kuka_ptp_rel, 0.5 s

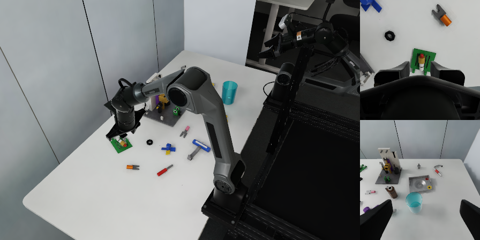R joints 4 1 -29 0 63 -1, 111 -298 295, 85 5 -52, 6 -100 0, 100. L joints 1 112 -72 -15 42 22, 414 260 127, 24 -17 -96, 23 97 -11, 35. Camera -106 758 851, 37 -63 -69, -86 -51 0

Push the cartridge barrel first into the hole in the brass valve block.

L: PTP_REL {A1 -1.29, A2 11.69, A3 -8.61, A4 -0.73, A5 -2.04, A6 0.36}
L: GRIP(33.7)
